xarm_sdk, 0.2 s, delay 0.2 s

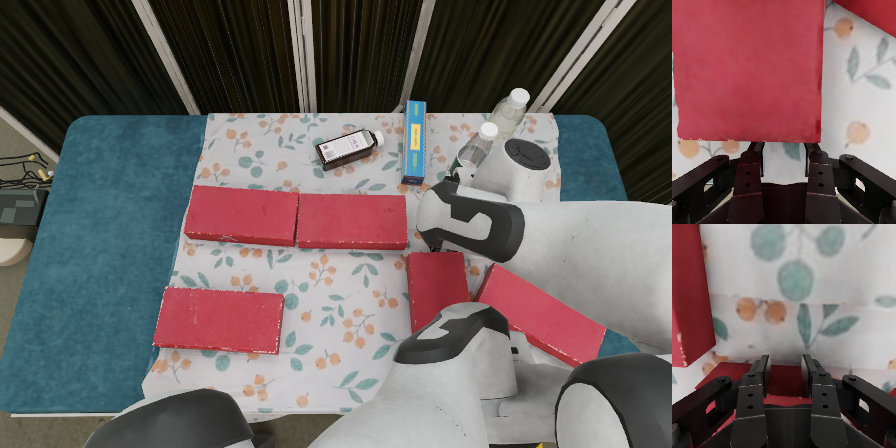R 510 -238 33, -11 12 -99, 5 -99 -13, 29. L 249 -258 33, 12 11 -99, 6 -99 -10, 29. Camera 222 -9 852, 38 0 -93, 4 -100 1
right.set_servo_cartesian([510.2, -238.3, 33.4, -172.6, 6.0, 3.7])
right.set_gripper_position(293)
left.set_servo_cartesian([249.5, -258.3, 33.3, -174.2, -7.0, 2.6])
left.set_gripper_position(295)

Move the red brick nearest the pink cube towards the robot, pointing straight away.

right.set_servo_cartesian([521.4, -237.7, 53.0, -173.7, 7.9, 5.3])
right.set_gripper_position(292)
left.set_servo_cartesian([231.4, -259.5, 51.4, -174.6, -6.4, 3.9])
